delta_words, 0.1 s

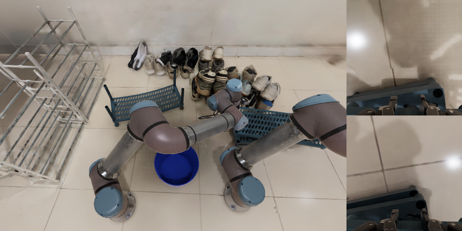R 902 881 457, -24 97 5, -20 0 -98, 35. L 368 890 563, 24 97 -5, 18 1 98, 36. Camera 1000, -2 83 56, 100 2 0

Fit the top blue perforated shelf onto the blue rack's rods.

R left 14 up 33 away 3 tipaway 0 close 1 L left 7 up 38 tipright 1 close 1
